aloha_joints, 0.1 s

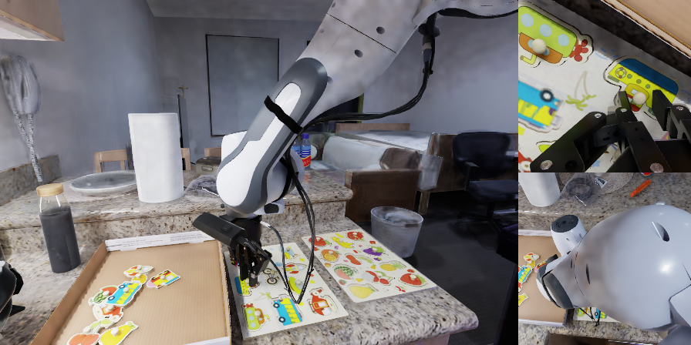R joints 26 17 -2 -129 0 144 97, 489 212 23, -1 -3 -100, 95 31 -2, 27. Camera 10 421 413, 87 -43 -25, -44 -90 0
[0.457, 0.296, -0.042, -2.250, 0.002, 2.517, 1.691, 0.30]

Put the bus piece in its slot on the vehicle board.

[0.466, 0.214, -0.028, -2.195, -0.002, 2.385, 1.684, 0.30]
